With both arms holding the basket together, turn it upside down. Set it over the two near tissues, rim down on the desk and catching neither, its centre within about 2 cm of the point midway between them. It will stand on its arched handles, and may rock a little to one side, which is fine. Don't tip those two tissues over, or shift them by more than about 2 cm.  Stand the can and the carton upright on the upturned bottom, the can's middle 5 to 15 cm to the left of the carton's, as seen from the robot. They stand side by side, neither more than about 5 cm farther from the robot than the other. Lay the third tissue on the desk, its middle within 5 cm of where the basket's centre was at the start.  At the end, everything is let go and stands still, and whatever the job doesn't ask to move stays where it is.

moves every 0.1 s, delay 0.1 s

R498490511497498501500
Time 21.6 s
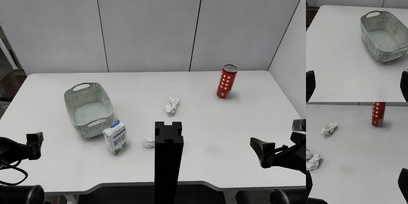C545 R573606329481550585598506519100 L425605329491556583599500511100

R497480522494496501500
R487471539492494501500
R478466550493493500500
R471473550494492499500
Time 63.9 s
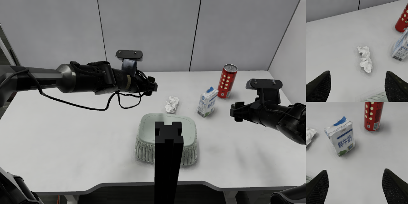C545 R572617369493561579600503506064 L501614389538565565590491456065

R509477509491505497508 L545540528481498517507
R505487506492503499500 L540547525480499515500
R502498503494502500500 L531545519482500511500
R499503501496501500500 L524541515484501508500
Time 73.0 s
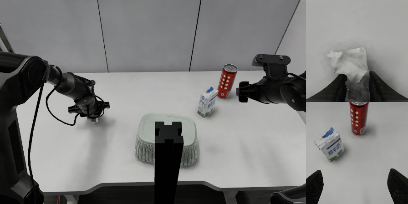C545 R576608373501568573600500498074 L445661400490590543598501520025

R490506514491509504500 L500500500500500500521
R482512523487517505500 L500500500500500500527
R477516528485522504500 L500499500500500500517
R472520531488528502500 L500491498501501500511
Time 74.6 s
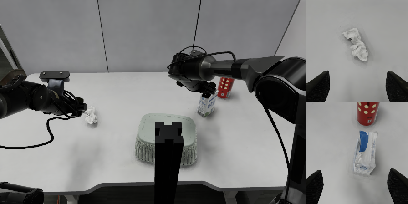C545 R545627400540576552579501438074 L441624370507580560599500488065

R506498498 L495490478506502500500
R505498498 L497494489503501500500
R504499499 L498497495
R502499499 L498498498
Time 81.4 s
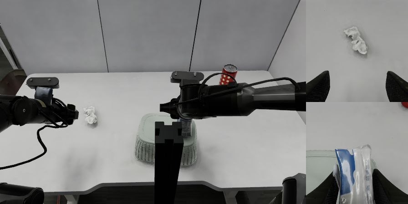C545 R527619365505577564600498495037 L439621363509575565599500486065

R495501502
R495500502
R496500501
R496500500
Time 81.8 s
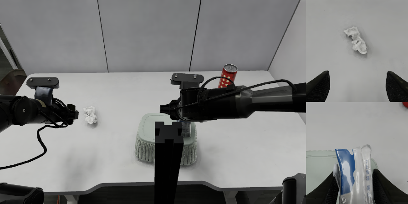C545 R526620365504576565600499495037 L439621363509575565599500486065

R496499500
R496500500
R496500500
R497500500
R498500500
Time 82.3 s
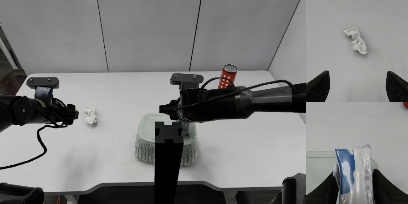C545 R526620365504575566600499496037 L439621363509575565599500486065

R499500500
R499500499
hold
R500500502498500500500
R501500505496500500500
R501500509494500501500
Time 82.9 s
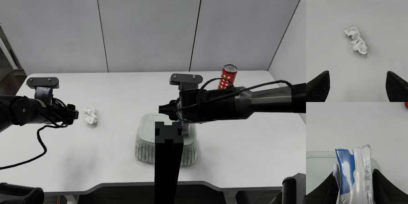C545 R526620365503575566600499497037 L439621363509575565599500486065

R501501511493500501500
R502501511492500501500
R502502511492500501500
R502502509493500501514
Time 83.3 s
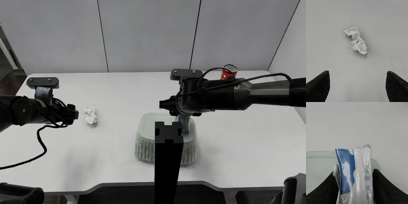C545 R526620369502580560600500497037 L439621363509575565599500486065

R502502507495500500500
R501501504497500500518
R501499503498501500511
R500497501499501501517
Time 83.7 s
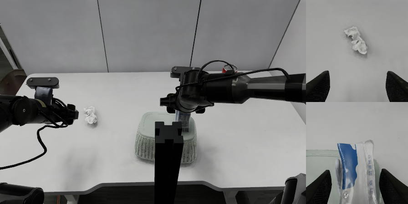C545 R526621370501582557600500498057 L439621363509575565599500486065

R501496500499501501513
R501491494499501500506
R501485489
R502474480
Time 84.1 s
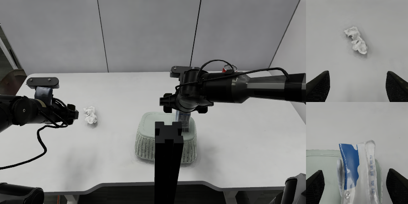C545 R526621370501582557600500498071 L439621363509575565599500486065

R503465473
R509456475501501501500
R515451480503501500500
R534461504505501500500
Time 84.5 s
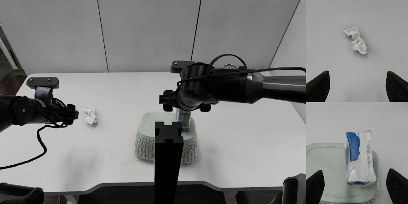C545 R526610363500581558600501498071 L439621363509575565599500486065

R549473525507501499500
R559487542507500499509
R560497549507499498509
R558504551507498499509
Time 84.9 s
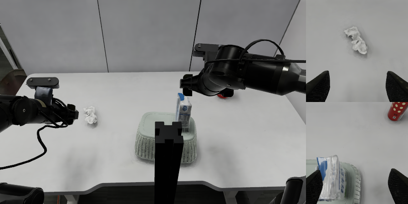C545 R541602371502577563600501497077 L439621363509575565599500486065

R555509551506498499506
R553512551506497500507
R551515552505497500505
R549521553505498500505
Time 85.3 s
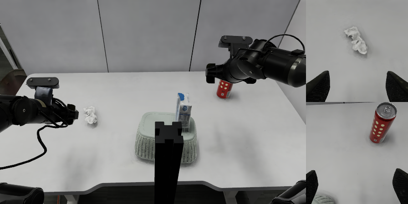C545 R560606389502573569600500498087 L439621363509575565599500486065

R548524554505498500500
R543524549504499501500
R538521546504499501500
R527512535504499501500
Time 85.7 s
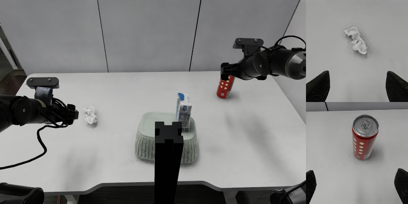C545 R576616405501571570600499500091 L439621363509575565599500486065

R519505526503500501500
R510499516
R506495509
R504494505
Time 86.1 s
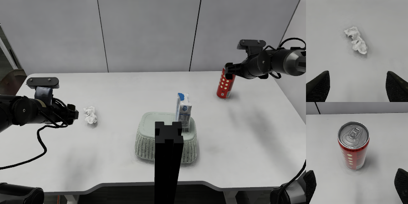C545 R581621412499571570600500501091 L439621363509575565599500486065

R503493504
R503493504
R503493504
R503495503
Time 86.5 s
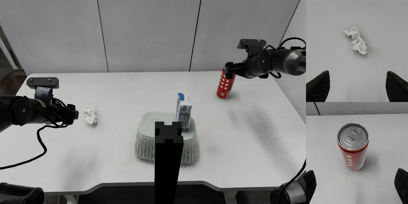C545 R581620413499570571600500501091 L439621363509575565599500486065

R502497502
R501498501
hold
hold
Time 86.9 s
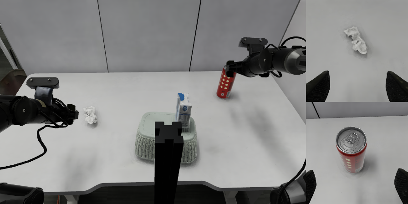C545 R582619413499570572600501500091 L439621363509575565599500486065

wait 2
R499505507499500500500
R498511514497499499500
R496520523494499499500
R495526527492499499500
R495531528492499499496
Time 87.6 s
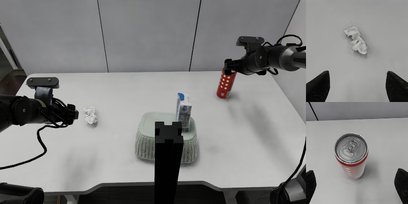C545 R582622420500571570600501500091 L439621363509575565599500486065

R496534527492499499500
R495533524494498499489
R495530522496498499490
R496522515498499499489
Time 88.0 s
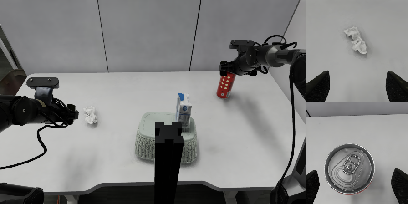C545 R582633430500576565600500501081 L439621363509575565599500486065

R496515511499499500493
R496507506
R496503503
R497501501
